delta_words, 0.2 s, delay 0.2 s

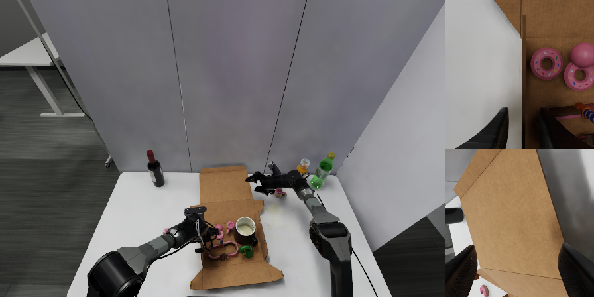R 148 828 592, -69 63 36, 60 78 -19, 66. L -82 848 355, -1 96 26, 99 -2 11, 25. Camera 945, 1 71 71, 100 -1 0

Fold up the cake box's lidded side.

R right 1 down 16 away 18 cw 2 tipleft 4 open 1 L down 6 near 1 tipleft 1 open 1
